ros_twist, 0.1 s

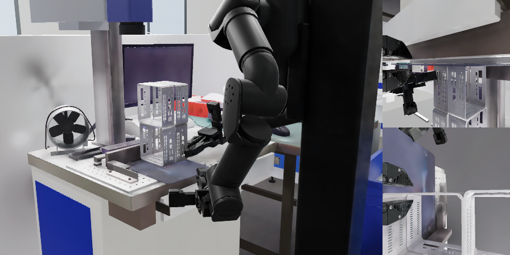R 293 118 36, 4 97 -24, 100 -5 0, 25. L 154 183 0, 79 -62 0, 0 0 100, 20. Camera -657 1115 456, 66 -72 -23, -74 -67 0

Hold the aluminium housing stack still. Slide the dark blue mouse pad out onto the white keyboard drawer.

right_twist: {linear: {x: -0.002, y: 0.113, z: 0.002}, angular: {x: 0.00, y: 0.00, z: 0.00}}
right_gripper: {position: 0.023}
left_twist: {linear: {x: 0.022, y: -0.023, z: -0.003}, angular: {x: 0.00, y: 0.00, z: 0.00}}
left_gripper: {position: 0.019}
